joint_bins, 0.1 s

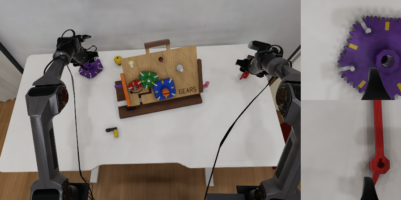R joints -6 131 -88 -14 27 29, 513 -389 82, 38 -15 -91, -39 -92 -1, 42. L joints 3 150 -126 6 51 -13, 579 355 70, 30 8 -95, 25 -97 -1, 43. Camera 14 -10 873, 41 6 -91, 2 -100 -6

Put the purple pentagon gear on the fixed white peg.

128 128 128 128 128 128 107 128 132 124 128 128 128 112
